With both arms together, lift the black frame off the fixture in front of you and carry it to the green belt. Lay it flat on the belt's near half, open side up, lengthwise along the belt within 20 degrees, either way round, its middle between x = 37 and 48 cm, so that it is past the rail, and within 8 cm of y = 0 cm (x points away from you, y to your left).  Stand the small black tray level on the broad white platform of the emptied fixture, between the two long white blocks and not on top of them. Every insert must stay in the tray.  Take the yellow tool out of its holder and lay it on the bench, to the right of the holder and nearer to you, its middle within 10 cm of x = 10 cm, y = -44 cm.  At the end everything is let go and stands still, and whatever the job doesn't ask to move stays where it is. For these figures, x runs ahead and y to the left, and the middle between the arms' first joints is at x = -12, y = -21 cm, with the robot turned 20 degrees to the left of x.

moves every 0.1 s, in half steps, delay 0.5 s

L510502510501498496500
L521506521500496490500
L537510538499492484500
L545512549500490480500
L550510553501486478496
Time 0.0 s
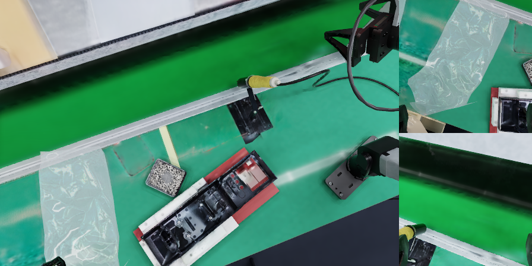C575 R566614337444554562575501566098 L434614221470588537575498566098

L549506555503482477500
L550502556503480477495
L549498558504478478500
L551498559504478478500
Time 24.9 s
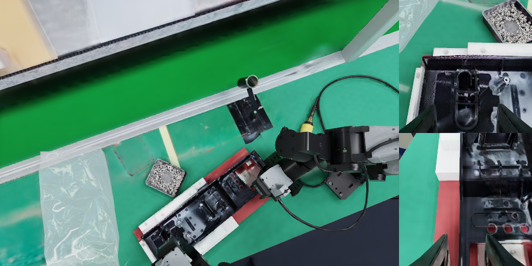C575 R532677258443568454438501579031 L480671227455569556578499563050

R491514496 L502520507495506496500
R491514496 L504522505495506496500
R491512496 L504520505494506495500
R494508498 L508516503494506495500
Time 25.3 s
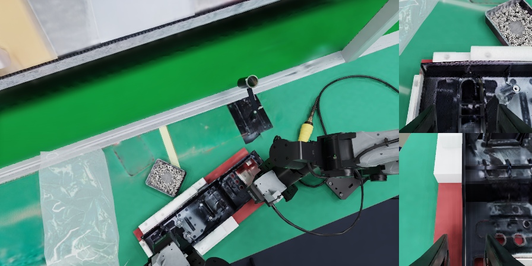C575 R530680256443569454439502579031 L478673229455569557579500562050

R497502500 L509512502495506496500
L510510500496506495500
L509508502496504495500
L510506503496504495500
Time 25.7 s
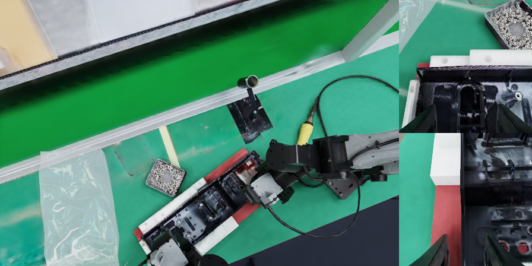C575 R529682255443569455439502579031 L477675230455569557579500562050

L510506503498504493500
L509504502
L506500502
L503500502
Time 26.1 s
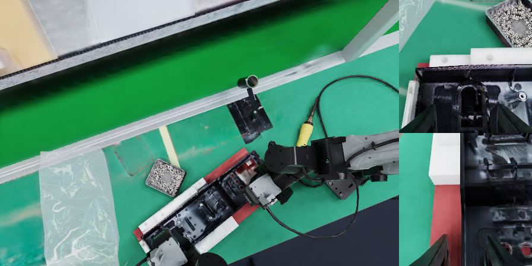C575 R529683254444569455439502579031 L477676230456570557579501561050

hold
hold
hold
hold
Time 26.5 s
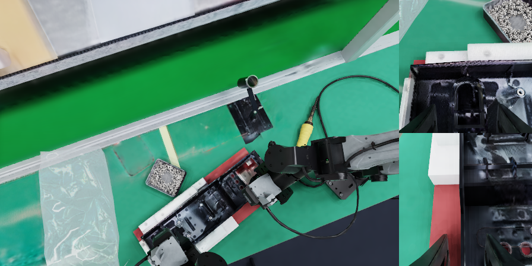C575 R529683254444569455440502580031 L478677230458571556580500560050

hold
hold
hold
hold
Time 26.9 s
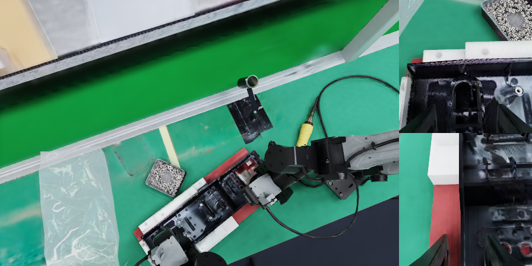C575 R529683254444569455440502580031 L478677230459572556581500559050

R498498499500500503468 L500498500502500501460
R497498500500500503468 L500498500502500501460
R500500500500500500490 L500498500502498501471
L500500500499500502478
L500498500500500503477
L500496500502500501477
R500494503 L498490499
R502486504 L497484498
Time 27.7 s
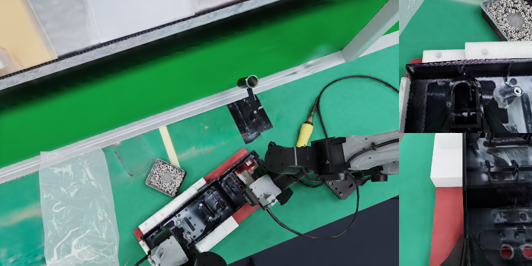C575 R529683254443569455439502579003 L478677230459572556580500559024

R502464504 L497466498
R500446503 L497444500
R496432502 L496430502
R496432502 L496428502
R495444504 L493440502
R495456504 L493452502
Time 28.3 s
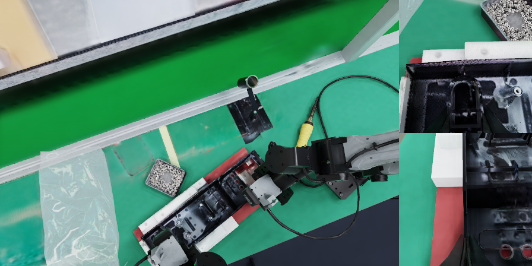C575 R529682254444569455439502579003 L478676230460572556580499560024

R495474504 L493470502
R496482502 L493478502
R496486502 L493482502
R496486502 L494482501
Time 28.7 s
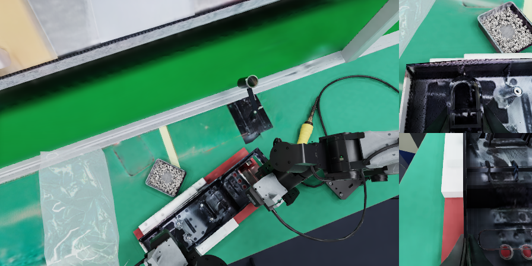C575 R529673254444569455439502579003 L479667230460573556580498560024

R495486504 L494482501
R495488504 L494482501
R496490502 L493486502
R496494502 L493490502
